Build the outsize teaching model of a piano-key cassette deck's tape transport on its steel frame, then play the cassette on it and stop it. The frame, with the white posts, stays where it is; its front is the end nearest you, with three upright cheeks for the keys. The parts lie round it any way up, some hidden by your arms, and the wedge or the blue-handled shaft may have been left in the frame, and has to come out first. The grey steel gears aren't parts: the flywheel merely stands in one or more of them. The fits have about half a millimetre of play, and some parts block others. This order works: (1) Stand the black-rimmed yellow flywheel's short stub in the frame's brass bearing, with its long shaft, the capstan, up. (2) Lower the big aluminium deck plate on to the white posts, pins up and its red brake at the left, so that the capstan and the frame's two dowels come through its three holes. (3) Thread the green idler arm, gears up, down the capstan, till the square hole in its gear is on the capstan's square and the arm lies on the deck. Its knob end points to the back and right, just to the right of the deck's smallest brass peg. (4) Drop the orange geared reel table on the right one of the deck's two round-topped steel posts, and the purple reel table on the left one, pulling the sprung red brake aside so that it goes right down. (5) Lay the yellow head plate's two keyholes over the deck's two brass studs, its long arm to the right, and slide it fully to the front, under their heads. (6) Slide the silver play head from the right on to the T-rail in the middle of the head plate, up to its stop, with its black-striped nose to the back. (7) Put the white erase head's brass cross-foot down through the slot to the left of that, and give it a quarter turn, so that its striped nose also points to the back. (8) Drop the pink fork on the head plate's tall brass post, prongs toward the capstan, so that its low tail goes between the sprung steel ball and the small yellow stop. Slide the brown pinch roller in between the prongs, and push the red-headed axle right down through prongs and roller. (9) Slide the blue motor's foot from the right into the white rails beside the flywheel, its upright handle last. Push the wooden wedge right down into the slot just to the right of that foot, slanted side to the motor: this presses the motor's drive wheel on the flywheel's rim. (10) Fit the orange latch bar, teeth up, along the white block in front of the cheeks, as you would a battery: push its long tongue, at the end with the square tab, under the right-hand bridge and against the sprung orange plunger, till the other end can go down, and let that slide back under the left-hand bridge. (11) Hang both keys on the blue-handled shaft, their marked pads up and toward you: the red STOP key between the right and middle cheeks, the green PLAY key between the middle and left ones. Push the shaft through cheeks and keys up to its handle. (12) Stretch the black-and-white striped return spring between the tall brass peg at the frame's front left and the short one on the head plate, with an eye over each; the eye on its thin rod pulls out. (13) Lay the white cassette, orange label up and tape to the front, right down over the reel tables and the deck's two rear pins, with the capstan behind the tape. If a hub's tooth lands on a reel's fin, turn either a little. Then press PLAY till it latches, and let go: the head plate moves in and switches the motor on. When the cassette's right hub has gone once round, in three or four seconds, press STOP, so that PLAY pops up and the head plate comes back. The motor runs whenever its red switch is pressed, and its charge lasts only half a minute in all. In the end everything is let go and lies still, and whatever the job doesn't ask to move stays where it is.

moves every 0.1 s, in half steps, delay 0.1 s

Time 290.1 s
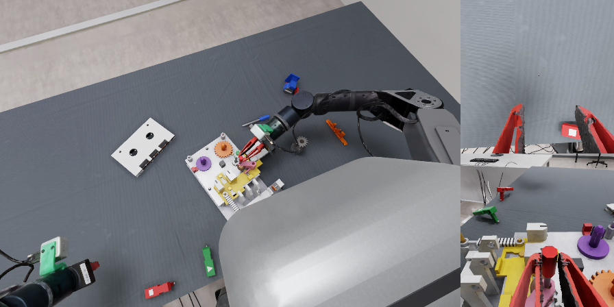C568 R508657311424527440438501579011 L416652239500597526592490538036

R499488502
R500492500
R498496499
hold
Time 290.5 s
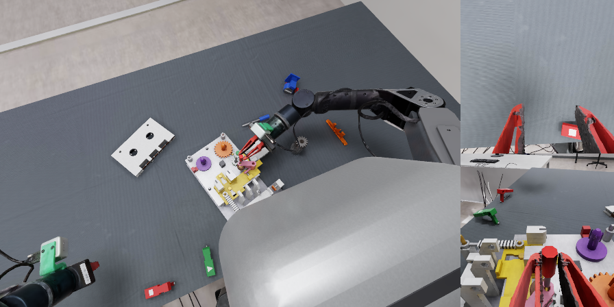C568 R508656311424526440438501579011 L416652239500597526592490538036

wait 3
R504500484
R508500471
R512510470
R512520477
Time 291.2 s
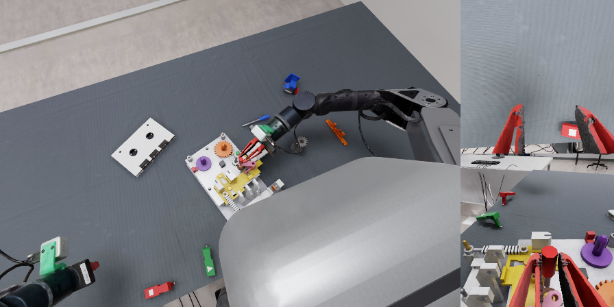C568 R508654308424526440438500579011 L416652239500597526592490538036

R508532486
R506536492
R503528497
R503516499
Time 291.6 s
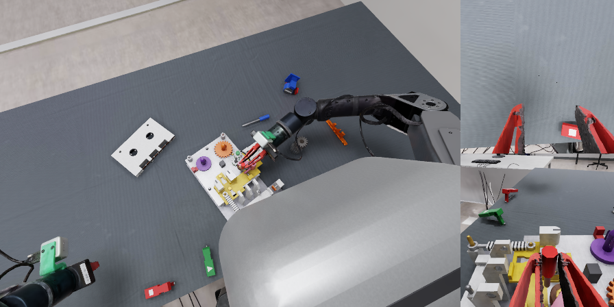C568 R509658305424526440439501579011 L416652239500597526592490538036

R498508504
R497508507
R495508511
R496506509
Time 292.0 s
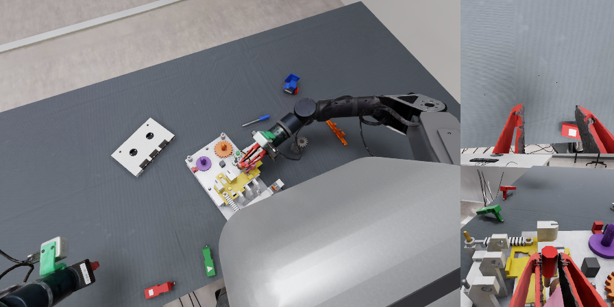C568 R509659307424526441439501579011 L416652239500597526592490538036

R496504505
R497504501
R498504499
R500504500
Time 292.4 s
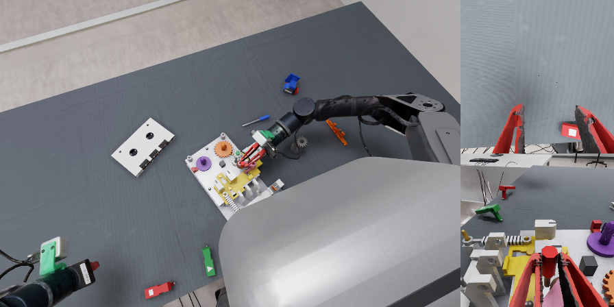C568 R509660307424526441439501579011 L416652239500597526592490538036

R500504500
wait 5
R500498494
R503494488
R502480490
R502466496
